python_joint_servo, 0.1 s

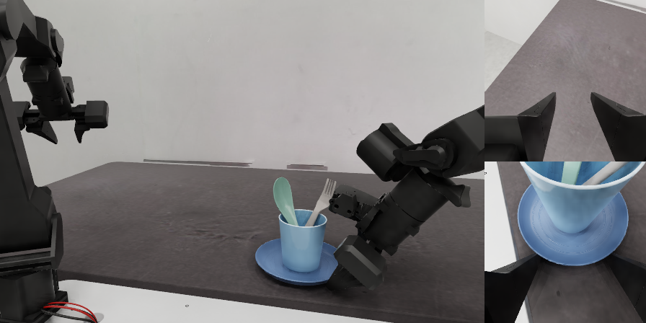R joints 41 67 22 -14 -16 -25, 161 -107 15, 20 53 -82, 94 -34 1, 86. L joints 30 70 59 -39 3 4, 294 466 183, 59 27 -76, 43 -90 0, 44. Camera -333 -52 289, 96 20 -21, 20 -98 0
right.servo_j([0.710, 1.170, 0.379, -0.236, -0.277, -0.440])
right.gripper.move(0.086)
left.servo_j([0.527, 1.214, 1.029, -0.684, 0.058, 0.063])
left.gripper.move(0.044)

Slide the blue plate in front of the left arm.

right.servo_j([0.720, 1.240, 0.421, -0.209, -0.296, -0.463])
